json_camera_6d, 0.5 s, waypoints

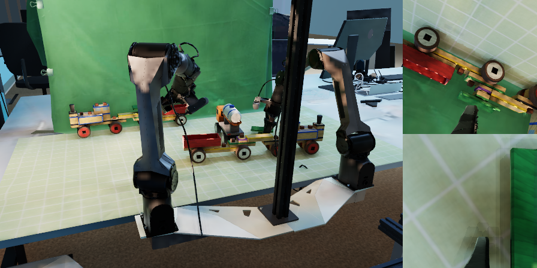R 273 -21 1362, -24 88 40, 23 -35 91, 70. L -96 -101 1144, -25 41 88, -73 51 -45, 72. Camera 499, 0 -93 -36
{"right": {"position": [0.273, -0.021, 1.362], "rotation": [-0.942, -0.313, 0.119, 0.231, -0.352, 0.907], "gripper": 0.070}, "left": {"position": [-0.096, -0.101, 1.144], "rotation": [0.634, 0.755, -0.167, -0.731, 0.515, -0.447], "gripper": 0.072}}

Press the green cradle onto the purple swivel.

{"right": {"position": [0.272, -0.020, 1.362], "rotation": [-0.942, -0.314, 0.117, 0.231, -0.352, 0.907], "gripper": 0.032}, "left": {"position": [-0.096, -0.101, 1.144], "rotation": [0.633, 0.756, -0.167, -0.732, 0.515, -0.446], "gripper": 0.073}}
